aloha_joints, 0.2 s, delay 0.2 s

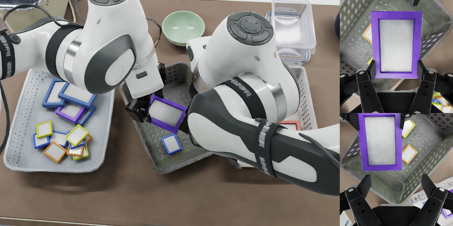R joints 22 -6 19 -130 10 137 -31, 404 -19 154, 12 21 -97, 92 -39 3, 87. L joints -29 -4 -10 -127 -12 125 82, 415 75 140, -4 -16 -99, -93 36 -2, 66. Camera 11 -2 858, 48 4 -88, 8 -100 -1
[-0.512, -0.078, -0.173, -2.213, -0.211, 2.187, 1.434, 0.75, 0.379, -0.107, 0.328, -2.271, 0.167, 2.391, -0.549, 1.00]

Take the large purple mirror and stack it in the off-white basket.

[-0.515, -0.032, -0.178, -2.165, -0.208, 2.171, 1.418, 0.57, 0.393, -0.092, 0.334, -2.237, 0.199, 2.351, -0.581, 1.00]
